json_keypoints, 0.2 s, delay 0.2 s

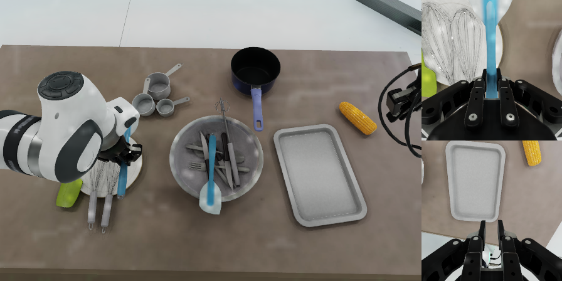R 450 -385 314, 0 0 -100, 24 -97 0, 20. L 414 238 103, 2 -1 -100, 4 -100 1, 18. Camera 143 -4 790, 45 1 -89, 3 -100 0
{"right": {"points": [450.7, -384.8, 433.7, 445.4, -365.8, 313.7, 455.1, -404.5, 313.7]}, "left": {"points": [411.6, 239.0, 222.9, 414.6, 219.1, 103.0, 413.1, 257.3, 102.8]}}

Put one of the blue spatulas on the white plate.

{"right": {"points": [450.7, -384.8, 433.7, 445.4, -365.7, 313.7, 455.1, -404.3, 313.7]}, "left": {"points": [409.2, 241.3, 221.9, 410.3, 230.6, 102.0, 409.8, 250.7, 101.9]}}
